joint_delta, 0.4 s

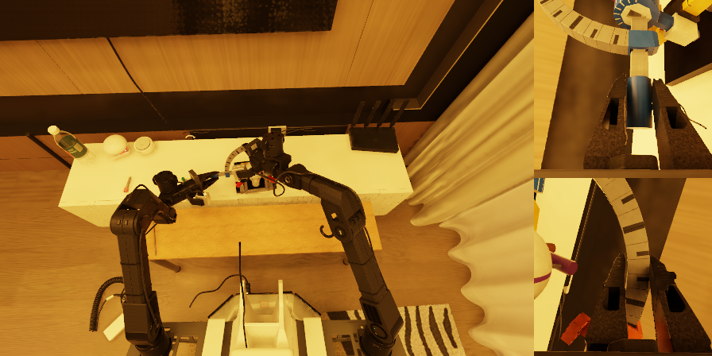R joints 42 121 -118 0 -9 -105, 531 53 224, 70 55 -45, 36 28 89, 16. L joints -4 112 -51 -70 -50 86, 479 174 125, 57 -80 -17, -38 -7 -92, 18. Camera 34 -14 982, 45 0 -89, -1 -100 0

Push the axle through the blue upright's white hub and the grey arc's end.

R500500500500500500484 L500500497502500500513
